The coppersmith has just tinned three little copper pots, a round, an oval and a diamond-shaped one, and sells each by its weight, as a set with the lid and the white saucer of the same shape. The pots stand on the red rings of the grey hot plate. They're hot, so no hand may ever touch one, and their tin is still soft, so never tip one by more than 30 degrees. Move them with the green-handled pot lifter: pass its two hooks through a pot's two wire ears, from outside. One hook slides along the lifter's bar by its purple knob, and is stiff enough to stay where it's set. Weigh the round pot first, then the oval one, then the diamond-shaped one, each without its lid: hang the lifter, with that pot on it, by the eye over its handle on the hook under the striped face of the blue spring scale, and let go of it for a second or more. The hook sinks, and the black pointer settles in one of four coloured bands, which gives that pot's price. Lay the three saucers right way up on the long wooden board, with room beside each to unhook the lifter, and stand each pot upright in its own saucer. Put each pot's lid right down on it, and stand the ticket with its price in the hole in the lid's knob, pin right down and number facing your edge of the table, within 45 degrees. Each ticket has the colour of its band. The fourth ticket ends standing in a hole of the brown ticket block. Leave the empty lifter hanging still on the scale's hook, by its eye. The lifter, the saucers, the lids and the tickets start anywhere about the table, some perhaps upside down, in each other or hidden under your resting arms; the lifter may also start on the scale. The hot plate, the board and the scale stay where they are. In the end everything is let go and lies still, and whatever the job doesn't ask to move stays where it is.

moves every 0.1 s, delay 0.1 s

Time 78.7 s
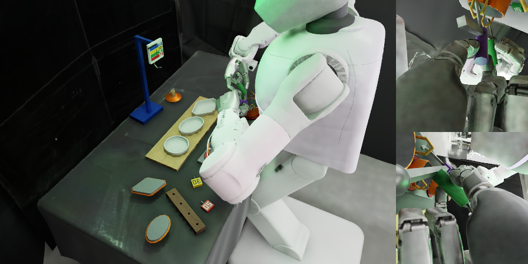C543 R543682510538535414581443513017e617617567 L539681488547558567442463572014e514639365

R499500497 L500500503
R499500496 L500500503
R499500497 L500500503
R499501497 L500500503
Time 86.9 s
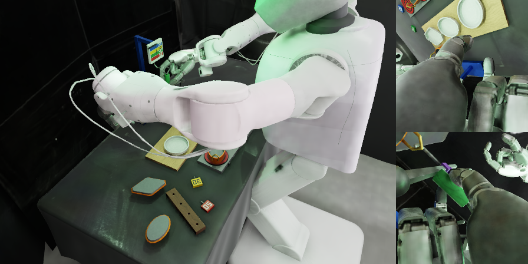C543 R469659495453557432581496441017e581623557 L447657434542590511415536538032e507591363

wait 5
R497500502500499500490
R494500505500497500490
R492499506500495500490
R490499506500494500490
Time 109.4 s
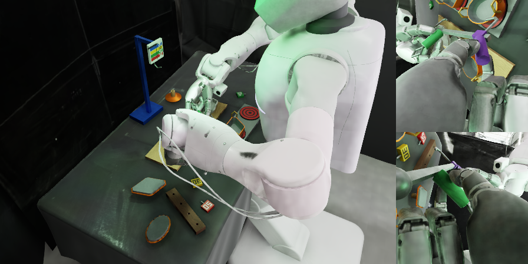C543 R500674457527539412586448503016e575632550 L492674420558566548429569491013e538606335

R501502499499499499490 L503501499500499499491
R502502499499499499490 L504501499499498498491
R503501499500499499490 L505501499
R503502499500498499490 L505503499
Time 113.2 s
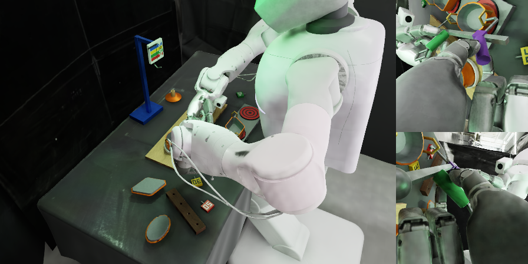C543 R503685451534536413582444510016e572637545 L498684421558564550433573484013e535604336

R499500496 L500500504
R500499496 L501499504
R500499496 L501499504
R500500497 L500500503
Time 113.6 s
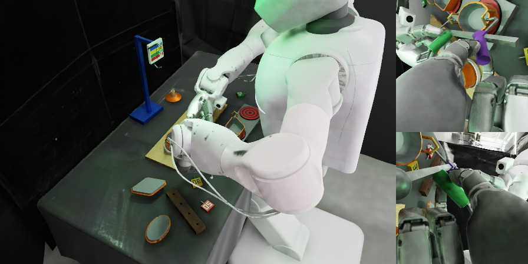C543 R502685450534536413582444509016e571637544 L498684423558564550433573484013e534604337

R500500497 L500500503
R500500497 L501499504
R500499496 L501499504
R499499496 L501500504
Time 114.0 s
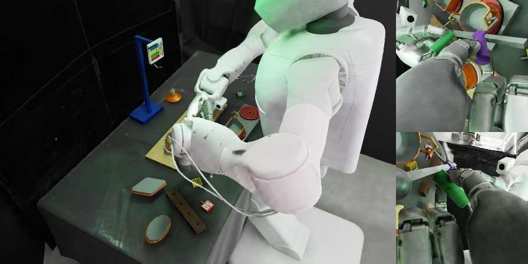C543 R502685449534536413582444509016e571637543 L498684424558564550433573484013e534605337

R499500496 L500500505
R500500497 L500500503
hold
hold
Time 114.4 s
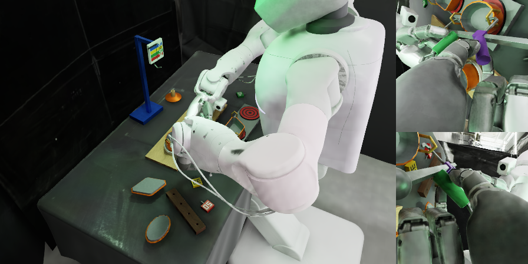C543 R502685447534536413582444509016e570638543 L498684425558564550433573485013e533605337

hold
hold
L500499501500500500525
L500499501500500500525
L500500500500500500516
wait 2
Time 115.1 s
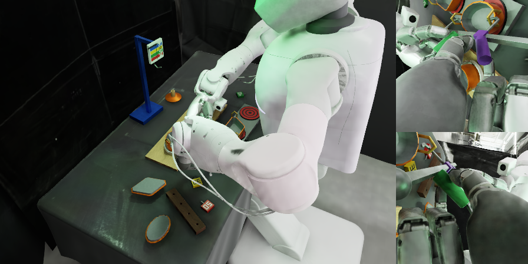C543 R502685447534536413582444510016e570638543 L498684425558564550433573485032e533605337

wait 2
R500499501 L498497498
L496494496
R500498500 L494492494
R500497500 L493490493
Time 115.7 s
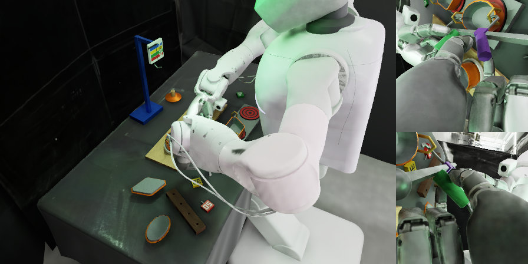C543 R502685447534536413582444510016e570638543 L497682424558564550433573485032e534605337

L496494496
R500497500 L497493498
R500494500 L497489497
R500491501 L496489495
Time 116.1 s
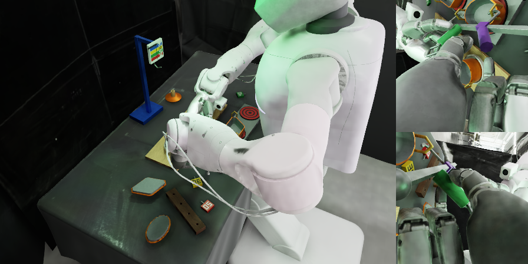C543 R502684447534536413582444510016e570637543 L495679423558564551433573485032e535604336

R500489501 L496489495
R500484500 L494489493
R500479500 L491490490
R501481500500500503490 L492493491
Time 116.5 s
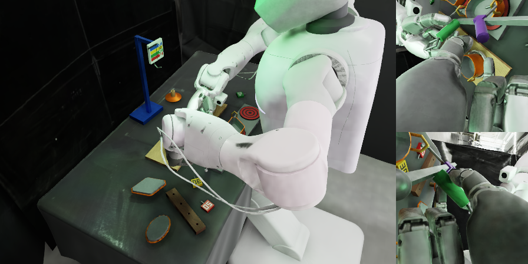C543 R502678447534536413582444510016e571635545 L492673420558564551433573485032e536600336

R502485500500500504490 L493494494
R502486501501500504490 L494495495
R501486501501500505490 L495495494
R501488500500501504490 L495495495
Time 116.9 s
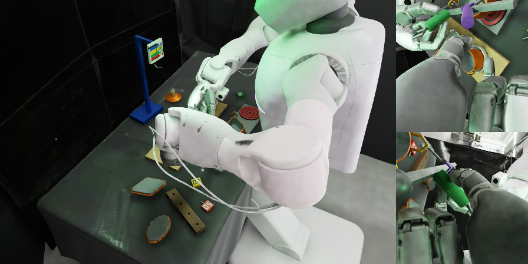C543 R503671447533538414585449510016e572633547 L489671418558564550433573485032e536599336

R502488500500501504490 L495495496
R502487501501500505490 L495495495
R502486501501500505490 L494494494
R502485500500500505490 L494495495
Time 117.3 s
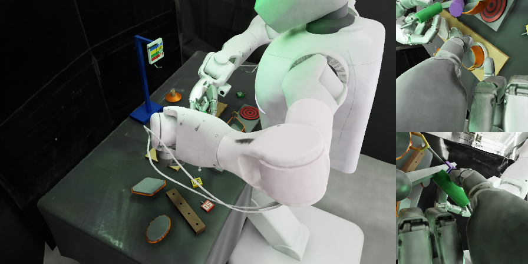C543 R505666447530541414588454509016e573631549 L486668416558564550433573485032e536598336

R502486500500500505490 L495495495
R501491500500500503490 L497497497
R501491500501501503490 L496497496
R502487500501501505490 L495495495
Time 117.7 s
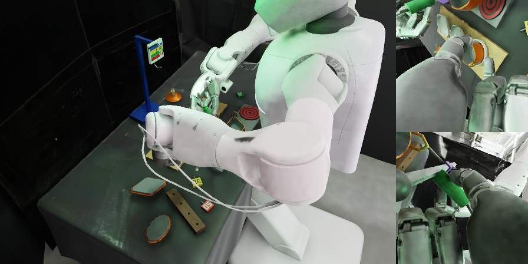C543 R506661447528543414591459509016e574629551 L484666414558564550433573485032e536597336

R502486501500500506490 L495494495
R502486501500500505490 L495495495
R502485500501500505490 L494495495
R501491500501500503490 L497497496
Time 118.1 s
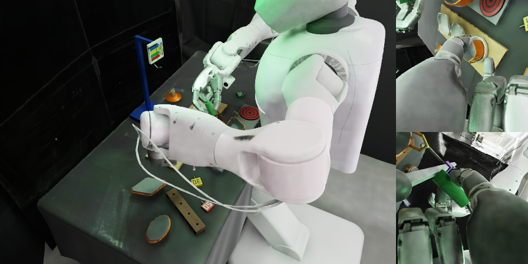C543 R507656447524546415594466508016e575627552 L481664412558564550433573485032e536596336

R500492500500501503490 L497497497
R501489500500501504490 L496496496
R502489500500500504490 L496496496
R501490501500500504490 L496496497
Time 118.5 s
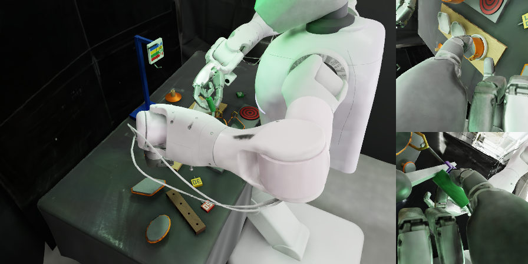C543 R508652446522548415595471508016e576626554 L479662410558564550433573485032e535596337

R501491501500500504490 L497497497
R501492500500500503490 L497497497
R501492500500500503490 L498497497
R500493500 L498498497
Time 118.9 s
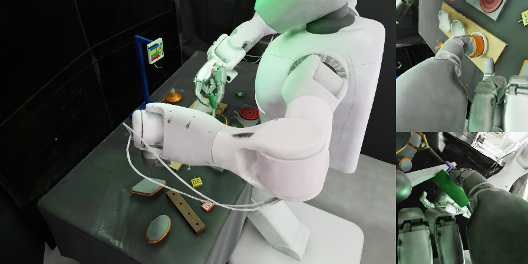C543 R508648446520549415596475508016e576624554 L477660409558564550433573485032e535595337

R500495500501501502490 L498499498e498491502
R500495500 L499499499e498489503
R500494500500500502490 L499499498
R501494500 L498498498
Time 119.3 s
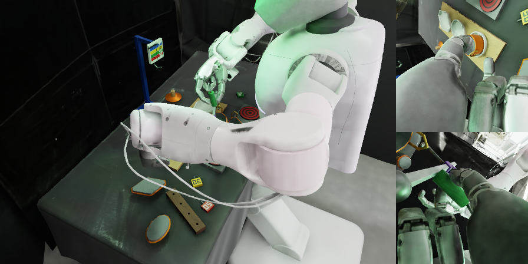C543 R509646446518550416597477508016e576624555 L477660408558564550433573485032e535592338

R500495500500500502490 L499499498
R500496500 L499499499e498489503
R500496501500501502490 L499498499e498486504
R500495501 L499500498
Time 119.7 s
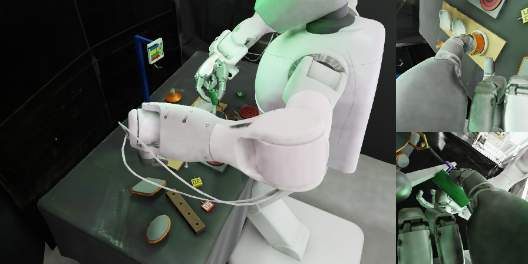C543 R509645446517551416598479508016e577623555 L476659408558564550433573485032e534590338

R500495500e499492502 L499499499
R500496500500500502490e499492502 L499498499e498488504
R500495500 L499498499e497484506
R500496500 L499500498
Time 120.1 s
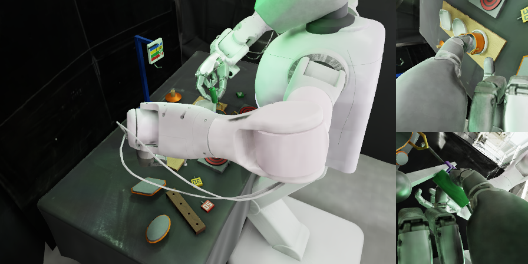C543 R509643446516552416598481507016e577621556 L475658407558564550433573485032e533587339

R500496500500500502490 L498499499
R501495500 L499498499
R500496500 Le498486506
R499498501 Le498486506
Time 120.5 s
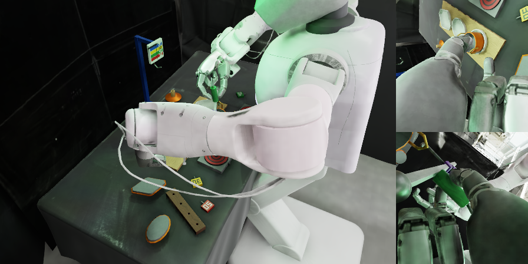C543 R510642446516552416598483508016e577620556 L475658407558564550433573485032e533585340

hold
hold
hold
hold
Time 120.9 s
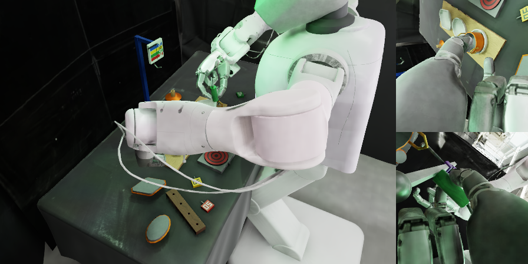C543 R510642446515552416598483508016e577620556 L475658407558564550433573485032e533582341

hold
hold
hold
R485503509500506502490e502505500
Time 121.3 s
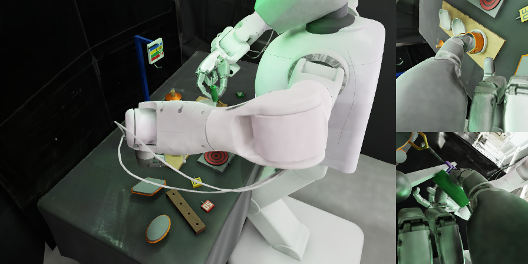C543 R510641446515552416598483507016e577621556 L475658407558564550433573485032e533582342

R448514535500522506490e508516500
R417530570502538508490e515526500
R416540595503544508490e519529500
R438540597504540507490e519526499
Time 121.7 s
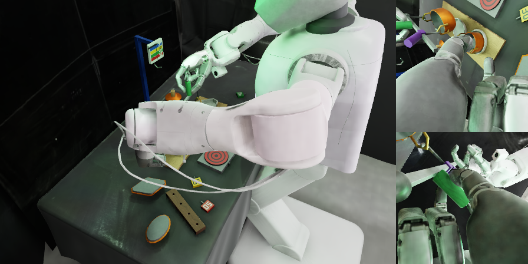C543 R484650469476553419594493467016e581627556 L475658407558564550433573485032e533582342

R468528567504525504490e514517499
R490512526502509501490e505506500
R498502504
hold
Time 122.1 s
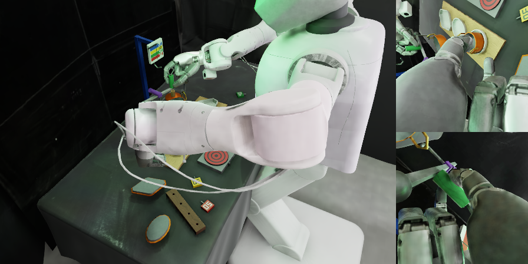C543 R472659492450554433580499440016e586634556 L475658407558564550433573485032e533582342

hold
hold
hold
hold
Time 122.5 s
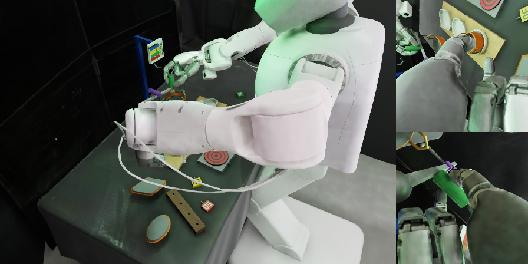C543 R472659492450554433580500440016e586634556 L475658407558564550433573485032e533582342

hold
hold
hold
hold
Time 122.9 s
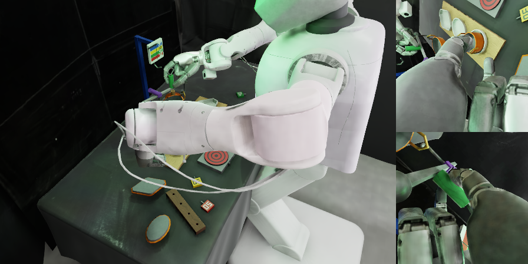C543 R472659492450554433580500440016e586634556 L475658407558564550433573485032e533582342

hold
hold
hold
hold
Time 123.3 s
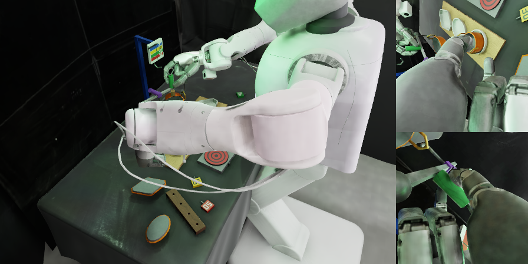C543 R472659492450554433580500440016e586634556 L475658407558564550433573485032e533582342

hold
hold
hold
hold
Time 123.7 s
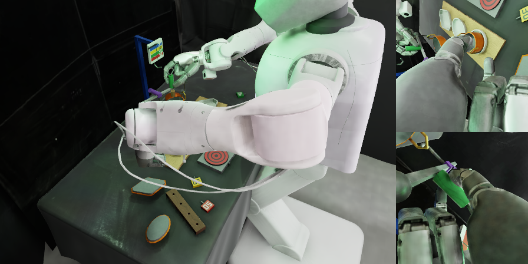C543 R472659492450554433580500440016e586634556 L475658407558564550433573485032e533582342

hold
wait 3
R497500502
R493500505
R491500506
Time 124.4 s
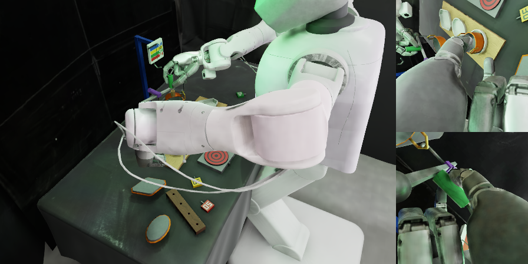C543 R471659493449554433580500440016e585634556 L475658407558564550433573485032e533582342

R491500507
R490500507500498501490
R490499507500496501490
R490499507500494500490
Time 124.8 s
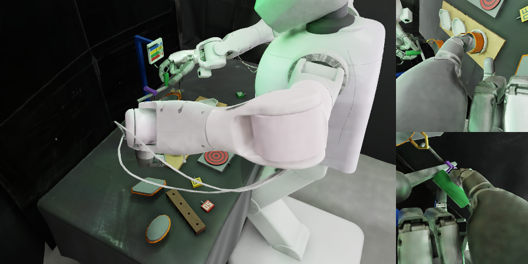C543 R467659496450554432581501441016e584633555 L475658407558564550433573485032e533582342

R490499507500493500490
R490501506500493500490
R490502506500493500490
R491503506499493500490
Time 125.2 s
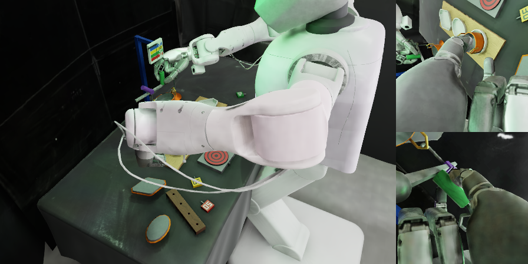C543 R463660499457555428586501450016e581632554 L475658407558564550433573485032e533582342

R491504505499493500490
R494507503500495500490
R498509501
R500511500
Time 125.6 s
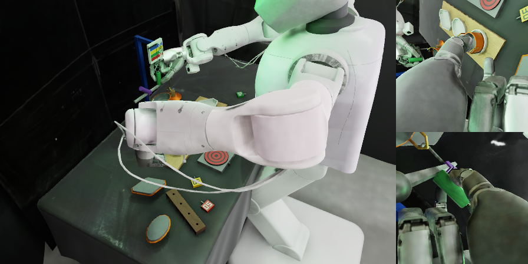C543 R459662502463554424590501457016e577632552 L475658407558564550433573485032e533582342

R500511499
R500507499
R500507500
R500508500
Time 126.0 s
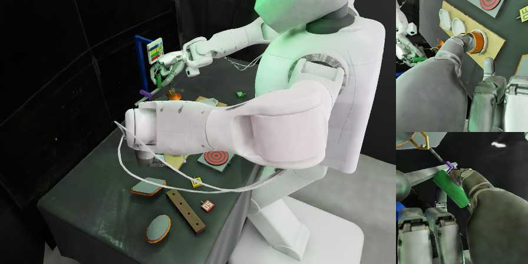C543 R459666502463554424590501457016e577634551 L475658407558564550433573485032e533582342

R500507500
R500507500
R500507500
R501507500
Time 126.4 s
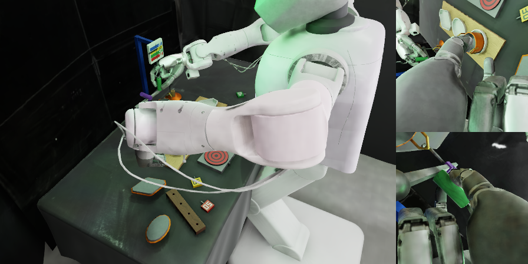C543 R459669502463554424590501457016e576635550 L475658407558564550433573485032e533582342

R501505500
R500505500
R500506500
R500506500
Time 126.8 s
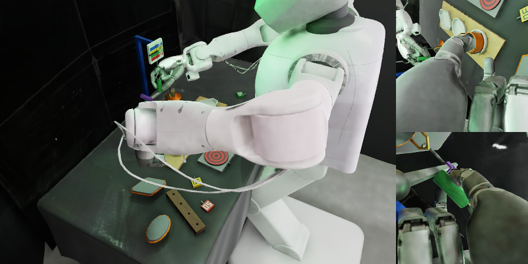C543 R459671502463554424590501457016e576635549 L475658407558564550433573485032e533582342

R500505500
R500503500500499500540
R501501500500499500540
R501501500500500499532
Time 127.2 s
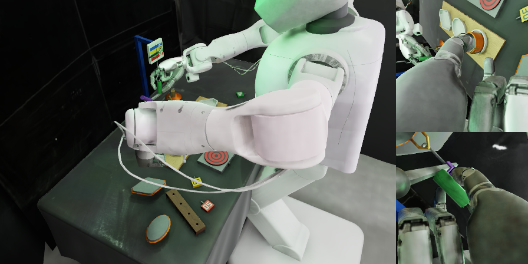C543 R459672502464554424591501458034e576636549 L475658407558564550433573485032e533582342

R501501500500500499510
hold
hold
hold
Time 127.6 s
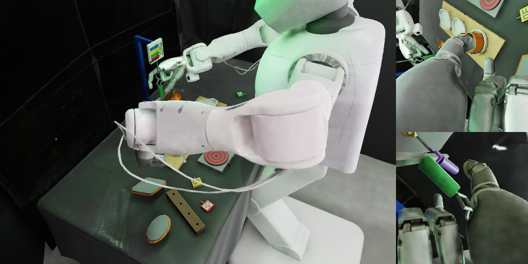C543 R459672502464554424591501458055e576636549 L475658407558564550433573485032e533582342

hold
R501498502
R502495505
R502493506
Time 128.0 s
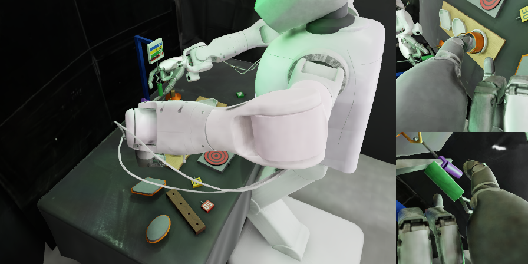C543 R460671502464554424591501458055e576635549 L475658407558564550433573485032e533582342

R502493506
R501496503
hold
hold
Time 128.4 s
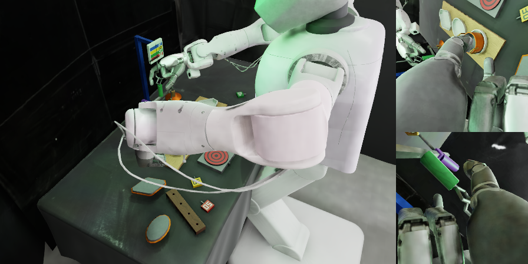C543 R460669504464554424591501458055e577634551 L475658407558564550433573485032e533582342

hold
hold
hold
hold
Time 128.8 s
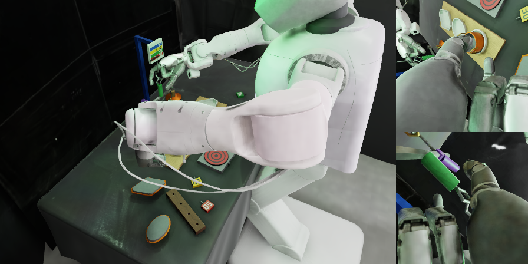C543 R460669504464554424591501458055e577634551 L475658407558564550433573485032e533582342

hold
hold
hold
hold
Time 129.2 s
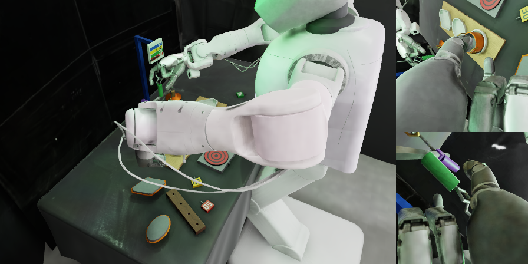C543 R460669504464554424591501458055e577634551 L475658407558564550433573485032e533582342

hold
hold
hold
hold
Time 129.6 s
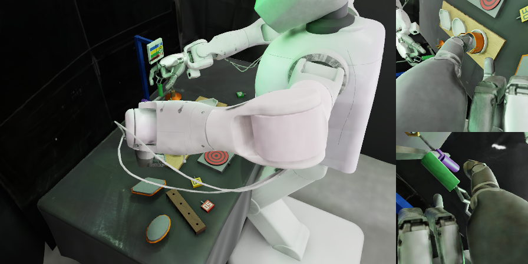C543 R460669504464554424591501458055e577634551 L475658407558564550433573485032e533582342

R500503500
R499506499500499500500
R499508498501498500494
R500509496501498500494
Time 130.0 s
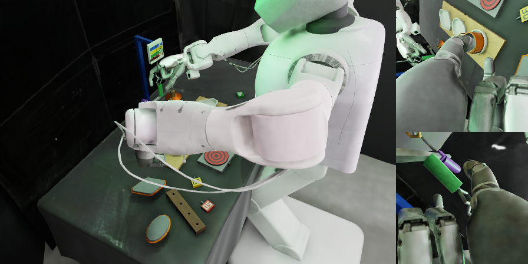C543 R460671504465554424591501458055e577635550 L475658407558564550433573485032e533582342

R500509497501498499494
R499509497501498499500
R499508497501498500500
R500507497
